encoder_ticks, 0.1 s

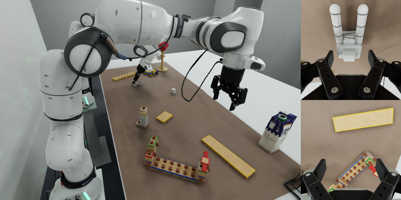R joints -1 10 -8 -89 1 98 -11, 608 -477 278, -1 0 -100, 7 -100 0, 87. L joints 27 16 -43 -119 15 100 1, 427 354 46, -47 20 -86, -39 -92 0, 70. Camera 146 -903 647, 28 80 -53, 95 -33 0
2042,2163,1961,1035,2058,3166,1922,87,2350,2232,1557,690,2223,3188,2059,70

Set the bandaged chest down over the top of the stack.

2042,2163,1961,1035,2058,3166,1922,88,2348,2243,1562,684,2230,3210,2050,70
